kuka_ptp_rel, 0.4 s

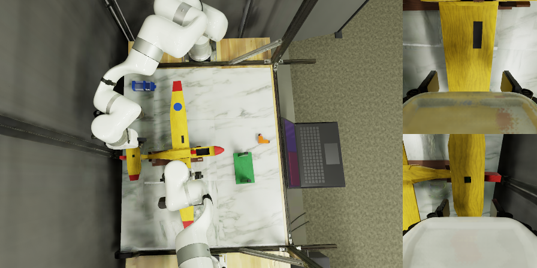R joints -30 23 -96 3 70 144, 297 -14 236, -1 6 -100, 100 6 0, 70. L joints 13 -4 -50 -1 59 190, 90 134 157, -1 9 -100, -100 -6 1, 88. Camera 16 134 1284, -1 -17 -98, -100 3 0

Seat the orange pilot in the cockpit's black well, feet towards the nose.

R: PTP_REL {A1 0.03, A2 0.23, A3 -0.27, A4 -0.26, A5 0.37, A6 0.17}
R: GRIP(74.5)
L: PTP_REL {A1 0.00, A2 0.06, A3 0.07, A4 -0.04, A5 0.03, A6 0.10}
L: GRIP(88.8)
